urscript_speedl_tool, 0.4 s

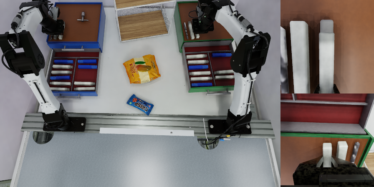R 304 777 650, -3 95 31, -100 0 -9, 16. L -431 775 643, 1 95 31, 100 0 -2, 15. Camera 898, 0 94 35, 100 0 0

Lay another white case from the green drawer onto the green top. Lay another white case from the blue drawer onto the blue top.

speedl(in_tool([0.000, 0.000, 0.001, -0.01, -0.01, 0.00]), a=5) # right
rq_move(173) # right
speedl(in_tool([0.000, 0.000, 0.000, 0.00, 0.00, 0.00]), a=5) # left
rq_move(173) # left
